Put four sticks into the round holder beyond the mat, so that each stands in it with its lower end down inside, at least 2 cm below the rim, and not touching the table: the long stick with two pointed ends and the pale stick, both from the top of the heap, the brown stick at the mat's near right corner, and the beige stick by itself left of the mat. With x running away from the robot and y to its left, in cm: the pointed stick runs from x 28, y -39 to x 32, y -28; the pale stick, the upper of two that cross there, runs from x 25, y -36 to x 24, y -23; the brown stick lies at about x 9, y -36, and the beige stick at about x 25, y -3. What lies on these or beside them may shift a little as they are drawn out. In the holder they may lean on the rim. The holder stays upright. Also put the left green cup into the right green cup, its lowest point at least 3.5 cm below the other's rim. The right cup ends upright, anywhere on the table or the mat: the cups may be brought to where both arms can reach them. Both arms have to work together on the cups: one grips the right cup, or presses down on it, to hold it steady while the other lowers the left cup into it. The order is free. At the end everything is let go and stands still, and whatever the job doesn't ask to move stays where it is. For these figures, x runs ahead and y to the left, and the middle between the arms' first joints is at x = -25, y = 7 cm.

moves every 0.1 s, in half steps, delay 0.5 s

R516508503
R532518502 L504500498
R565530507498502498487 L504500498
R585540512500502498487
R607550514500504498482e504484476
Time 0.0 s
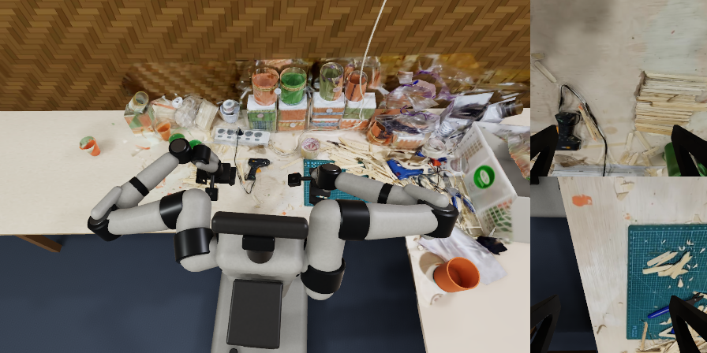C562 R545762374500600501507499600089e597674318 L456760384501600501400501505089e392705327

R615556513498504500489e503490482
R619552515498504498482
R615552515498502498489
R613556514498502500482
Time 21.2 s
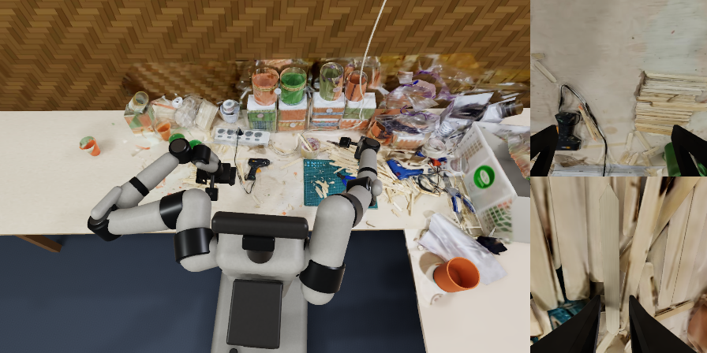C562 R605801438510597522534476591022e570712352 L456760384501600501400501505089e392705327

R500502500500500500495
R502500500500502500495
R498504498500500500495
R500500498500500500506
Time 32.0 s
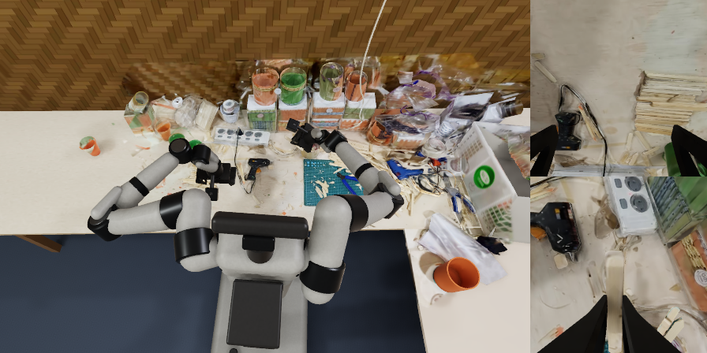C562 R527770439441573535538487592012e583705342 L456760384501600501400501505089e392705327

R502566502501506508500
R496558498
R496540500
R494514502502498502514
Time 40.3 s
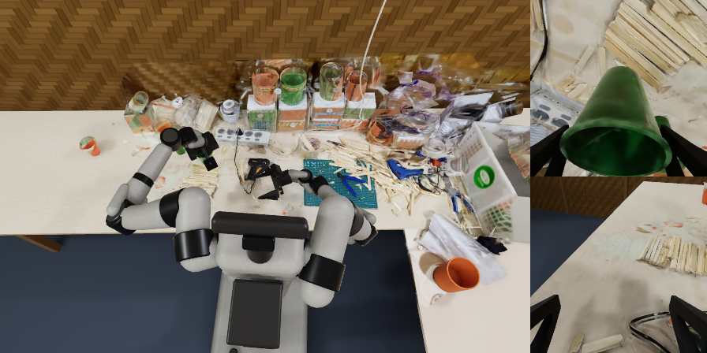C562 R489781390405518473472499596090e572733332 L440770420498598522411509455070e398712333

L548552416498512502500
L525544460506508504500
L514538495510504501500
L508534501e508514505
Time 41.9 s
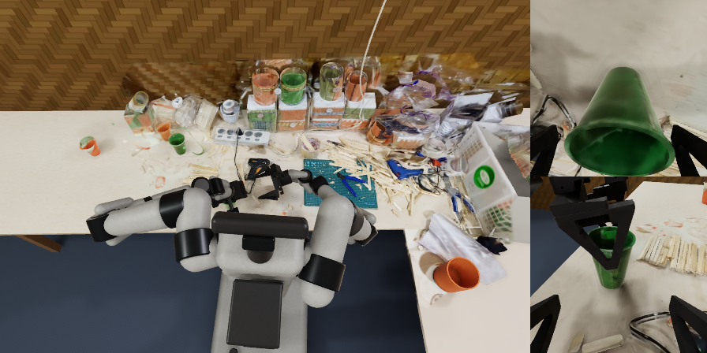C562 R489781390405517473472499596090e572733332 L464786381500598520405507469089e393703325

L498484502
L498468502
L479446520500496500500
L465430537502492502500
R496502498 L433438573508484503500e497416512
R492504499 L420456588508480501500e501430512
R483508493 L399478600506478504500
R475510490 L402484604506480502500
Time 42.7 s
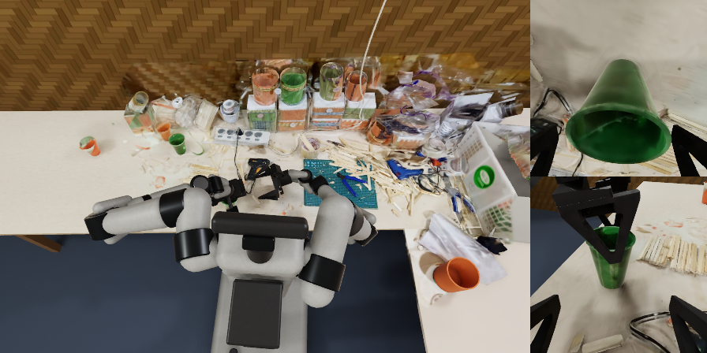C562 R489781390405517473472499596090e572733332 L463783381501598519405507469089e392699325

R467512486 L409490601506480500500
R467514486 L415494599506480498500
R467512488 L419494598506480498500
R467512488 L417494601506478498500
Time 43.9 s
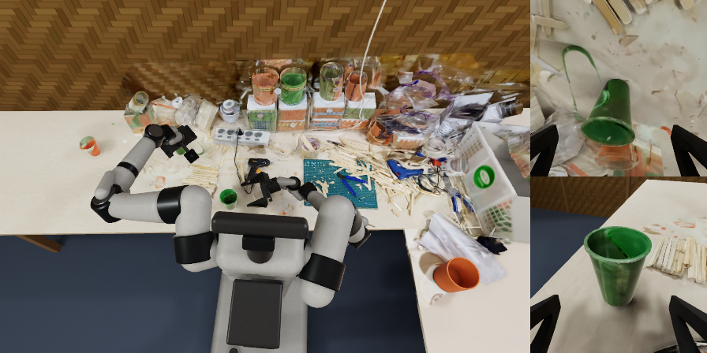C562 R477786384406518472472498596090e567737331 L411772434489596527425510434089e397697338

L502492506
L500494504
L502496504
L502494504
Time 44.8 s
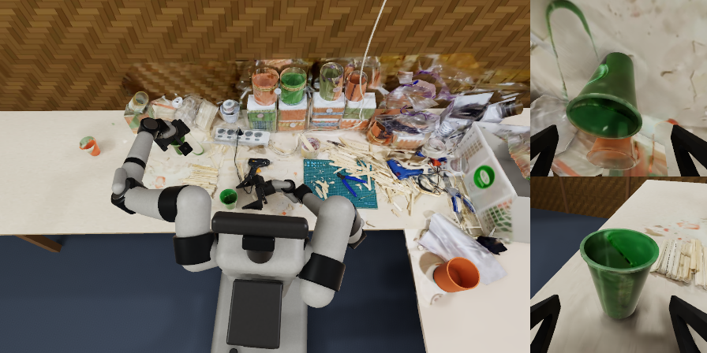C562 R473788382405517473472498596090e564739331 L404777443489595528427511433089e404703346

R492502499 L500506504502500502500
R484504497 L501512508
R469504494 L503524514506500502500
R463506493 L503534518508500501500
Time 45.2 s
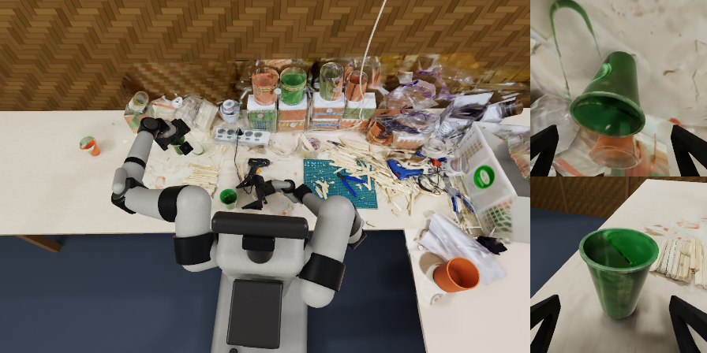C562 R473788382405517473472498596090e564739331 L404776443490595528427512433089e404703346

R461506491 L503538518
R463506491 L501548510
R471504492 L503538508
R479502494 L507524508
R492502499500500500495 L505504510502500500495
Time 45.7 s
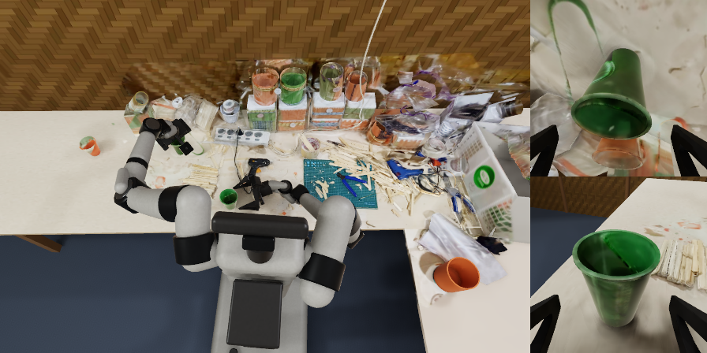C562 R469789382405518473472498596090e562740331 L404778446488594532426513434089e406705348

R498502498498500500495 L500498506502500500495
R502502500498500500492 L500500500500500500492
R502500500500500500492 L500498502500500500492
R500500500500500500492 L500500502500500500492
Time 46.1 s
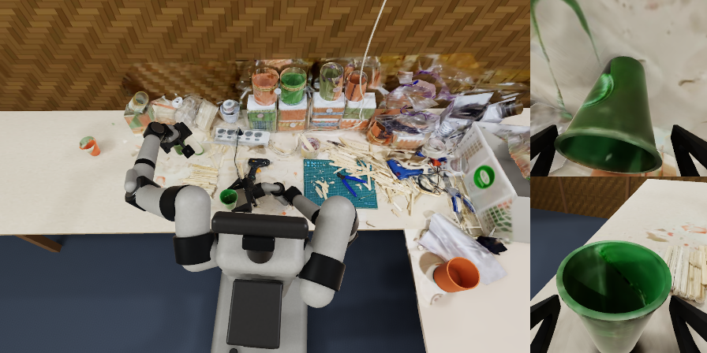C562 R462789380405517473472498596090e559741331 L404786448488594532427513433089e410709351

R500498500500500502492 L500500500500500500492
R500498500500500502492 L500500500500500500492
R500498500500500500492 L500500498500500500492
R502500500500500500492 L500502498500500500492
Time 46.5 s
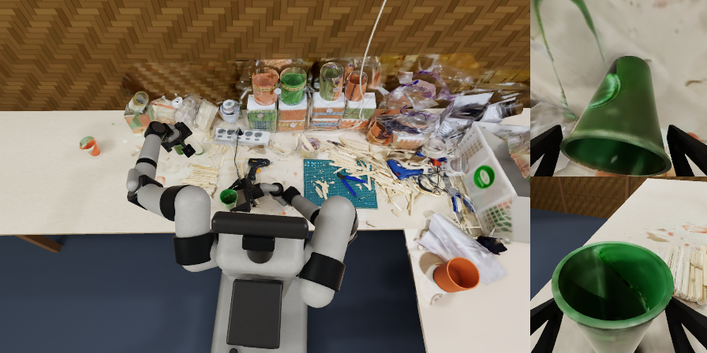C562 R461790380405517473472499596080e558742331 L404787449488594533427514434080e411709352

R502498500500500500492 L498504498500500500495
R500498500500500500492 L500502498500500500495
R500500500500500500492 L500500500500500500506
R500498500500500500492
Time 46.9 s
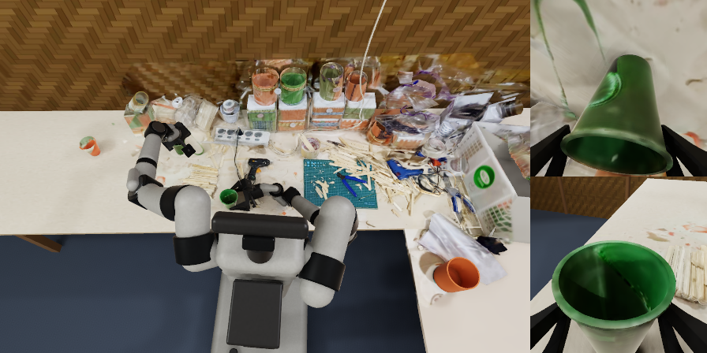C562 R461790379405517473472499596067e558742331 L404786449488594533427514433069e412709352

R500500500500500500495
R500498500500500500506
hold
hold
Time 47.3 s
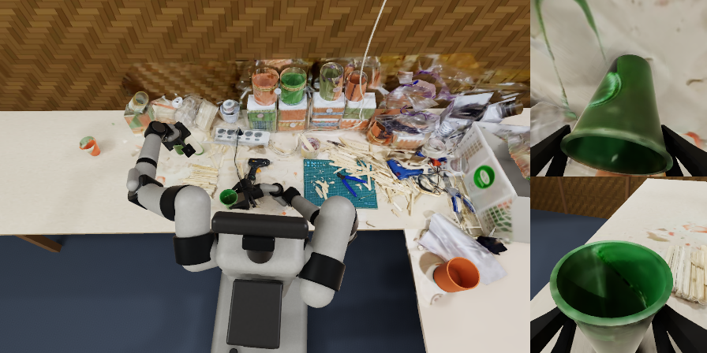C562 R461790379405517473472499596058e558742331 L404786449488594533427514434068e412709352

hold
hold
L504484496500502500500
L506470494500504500500
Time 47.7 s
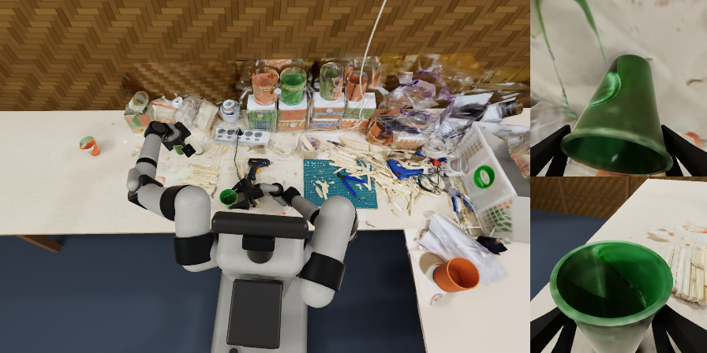C562 R461790379405517473472499596057e558742331 L404786449488594533427514434068e412709352

L514442479500518502500
L519424462498528502500
L534420441498542502500
L541428427498548504500
L560446413500552502500
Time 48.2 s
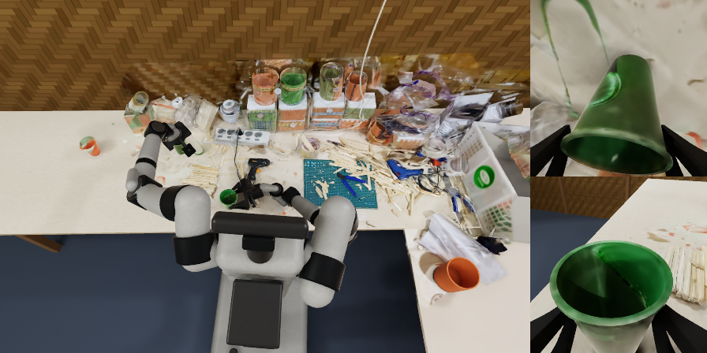C562 R461790379405517473472499596057e558742331 L405785449489594534426515434068e410708351

L567464405498552502500
L570476396496554502500
L571474398496554502500
L571472400498554502500
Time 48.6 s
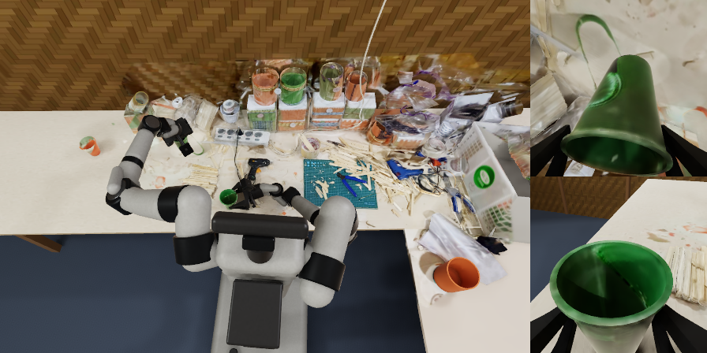C562 R461790379405517473472499596057e558742331 L412769442497593536413515453068e401699343

L573474400498552502500
L575486398498552502500
L575496398498554502500
L577508398496554500500
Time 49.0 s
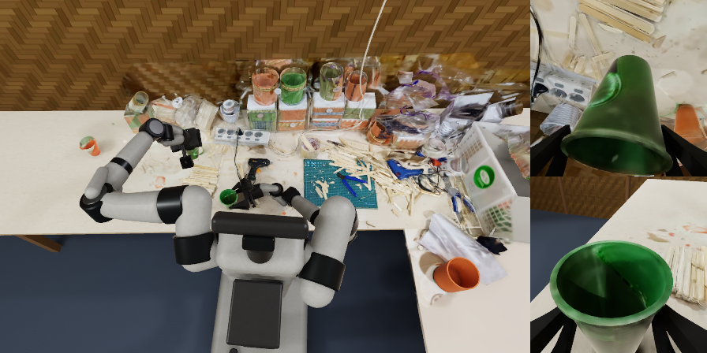C562 R461790379405517473472499596057e558742331 L428760424511593535402515490068e394687334

L579514398496552500500
L569520411498542500500
L558524423498536500500
L534526449496520500500
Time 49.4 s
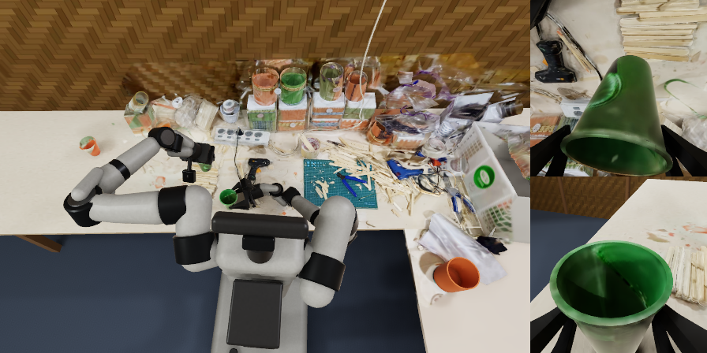C562 R461790379405517473472499596057e558742331 L444754406522593530405514528068e391678328

L522522468496510500500
L511512487
L504506494
L500504498
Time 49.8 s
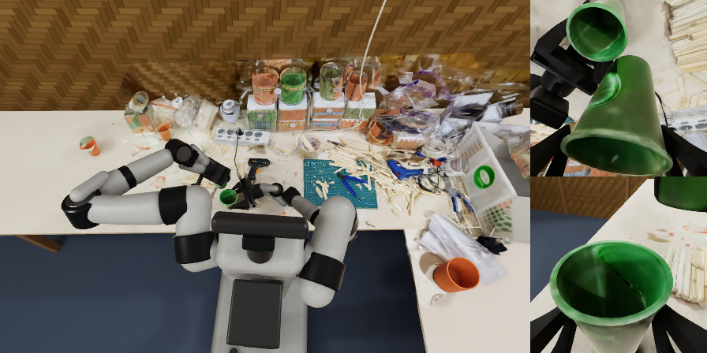C562 R461790379405517473472499596057e558742331 L459756388530593521419513558068e391678326

L502504498
L502504498
L500504498
L500504496
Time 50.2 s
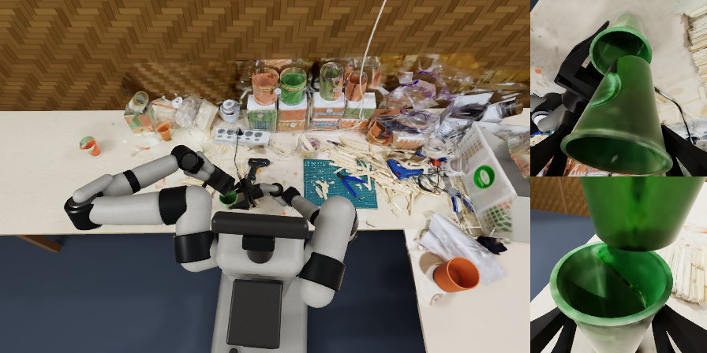C562 R461790379405517473472499596057e558742331 L463759383531594517423514563068e391680327

hold
hold
hold
hold
L502506496
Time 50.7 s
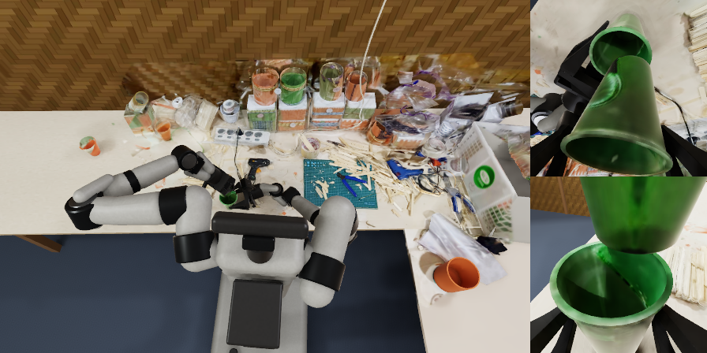C562 R461790379405517473472499596057e558742331 L463760383531594517423513563068e391681327

L503510492
L505526486
L505536488
L503550490e504520502
L504554496e504526506
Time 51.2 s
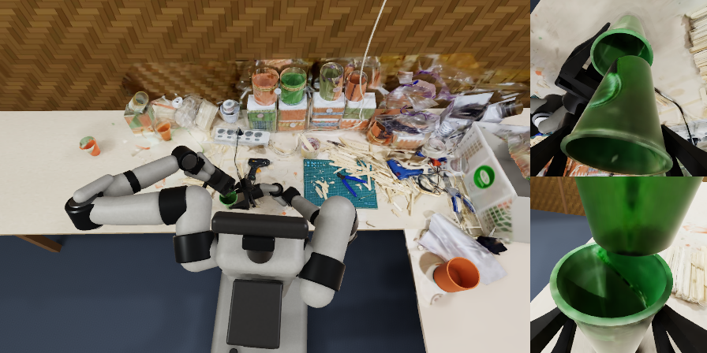C562 R461790379405517473472499596057e558742331 L463760383531594517424513563068e391681327

L500544506
L505532510
L506526500
L504518502
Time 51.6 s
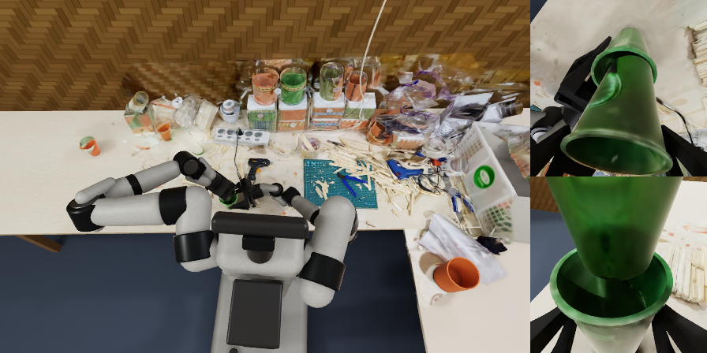C562 R461790379405517473472499596057e558742331 L463766379530594516424513564068e391684327

L504506504500500496522
L502502502500500498522e502490504
L500500502500500498514e502488504
L503492508
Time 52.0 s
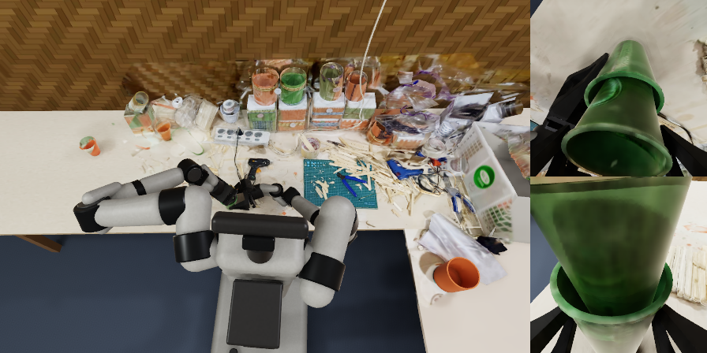C562 R461790379405517473472499596057e558742331 L463775379529594517424512564068e391689327

L501490518
L501494512
L502498502
hold
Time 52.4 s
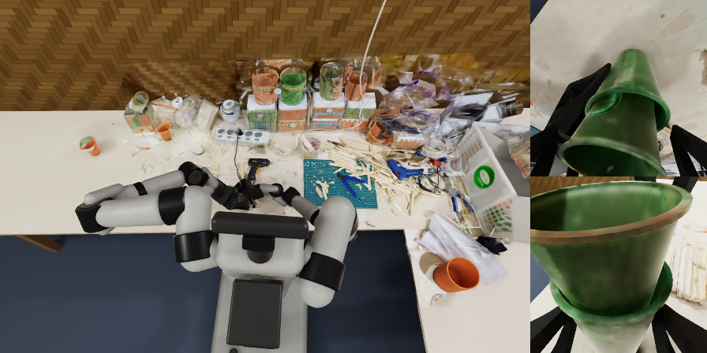C562 R461790379405517473472499596057e558742331 L464778377530594515424514563088e392690327

hold
hold
hold
hold
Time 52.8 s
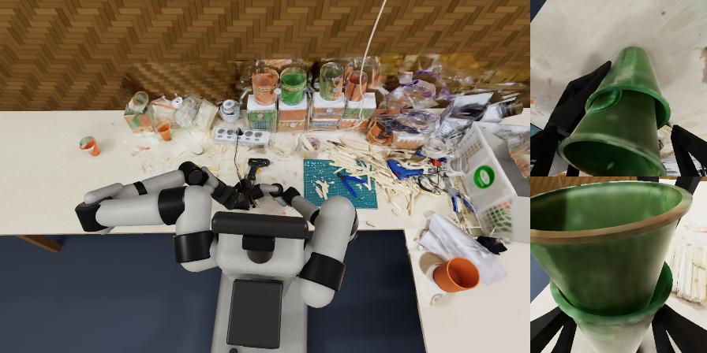C562 R461790379405517473472499596057e558742331 L464777379531594516424514564088e392689328

R500502500500500500533 L496488498
R500500500500500500533 L492478497
R500502500500500500523 L477458492
R500502500500500500505 L469442484
R512496503 L444434478
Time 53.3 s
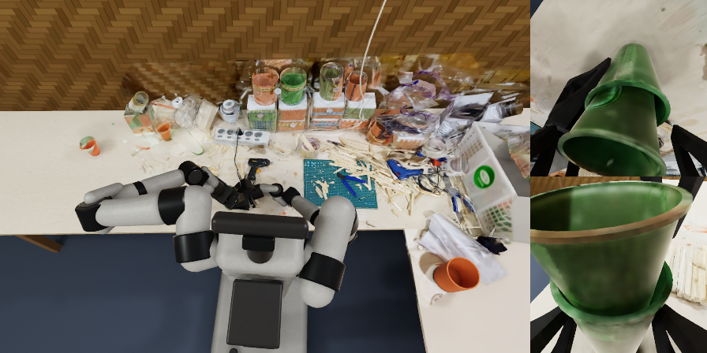C562 R461790379405517473472499596057e558742331 L464776379531594516424514564088e392689328

R525494506 L428434473
R545486513 L430448475
R563482517 L442464480
R572476527 L471484486
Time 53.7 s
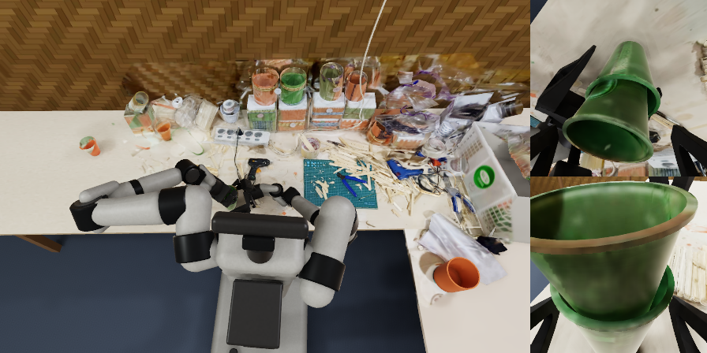C562 R461790379405517473472499596089e558742331 L461771378531594516424514564088e391682326

R572478525 L490494497
R553480514 L502500496
R541486511 L502502494e501508492
R518490505 L502502494e501508492
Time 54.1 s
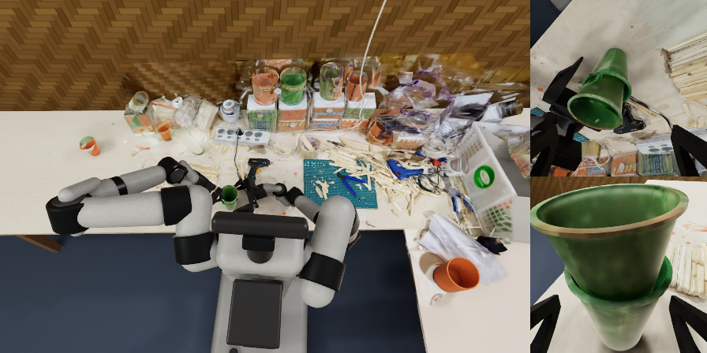C562 R466789380405517473472500596090e561740330 L450759374531594517424514564088e392663318

R506494504 L502496506
R500494500 L503494508
R500494500 L500502496
R500494500 L498504496
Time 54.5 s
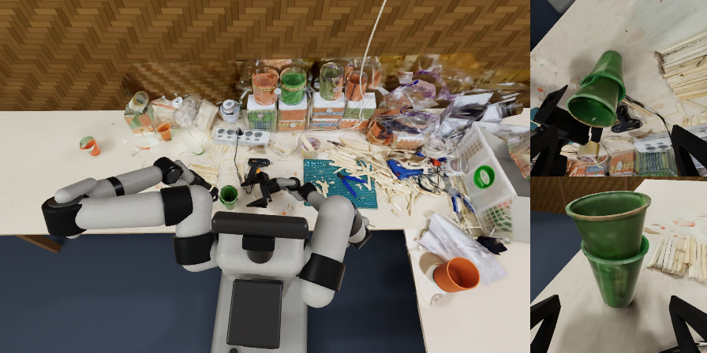C562 R478785384405517473473501596090e568737330 L448758373531594517424514563088e393659316

L502502494
hold
hold
hold
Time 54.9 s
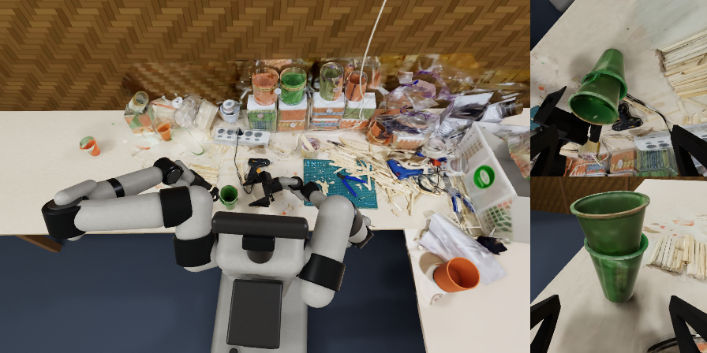C562 R479785384405517473473501596090e569736330 L448757374531593518424513564088e393660315

hold
hold
hold
hold
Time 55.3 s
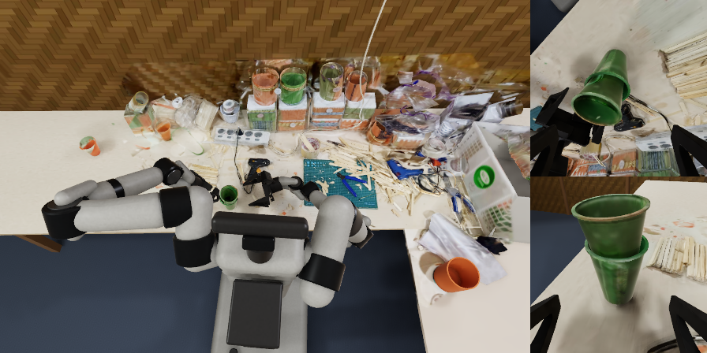C562 R479785384405517473472500596090e569736330 L448757373531593517424514564088e393660315

hold
hold
hold
hold
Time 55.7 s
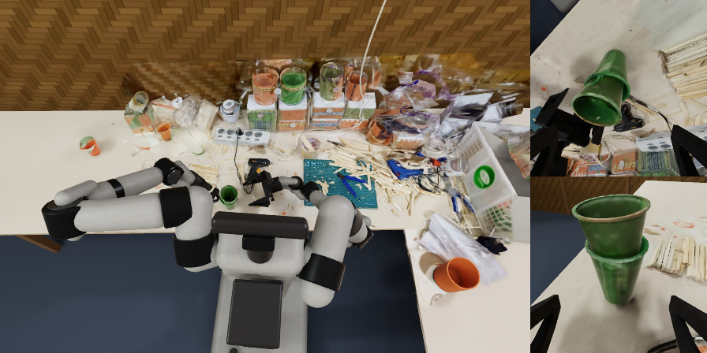C562 R479784384405517473472500596090e569736330 L448757373531593517424514564088e394660314

hold
hold
hold
hold
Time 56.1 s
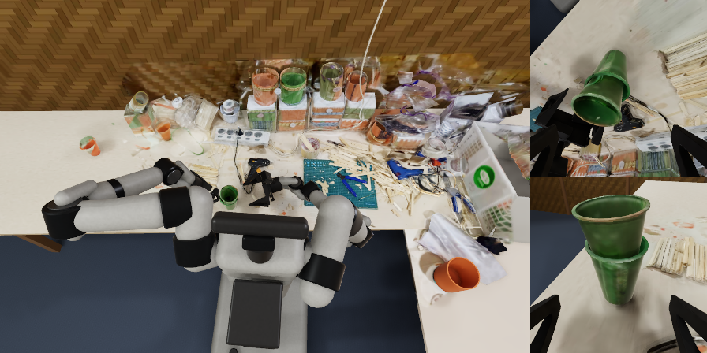C562 R480784384405517473472500596090e569736330 L448757373531593517424514564088e394660314

hold
hold
hold
hold
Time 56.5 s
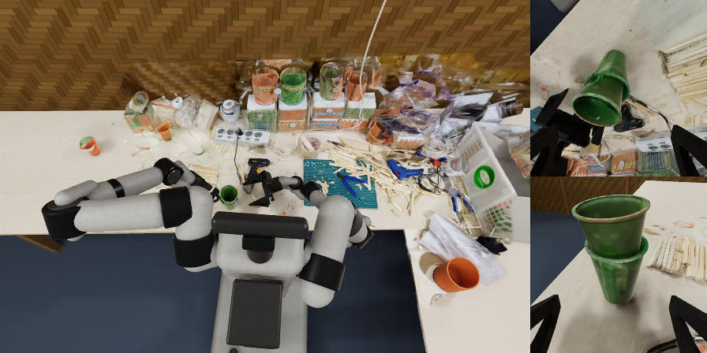C562 R480784384405517473472500596090e569736330 L448757373531593517424514564088e394660314

done
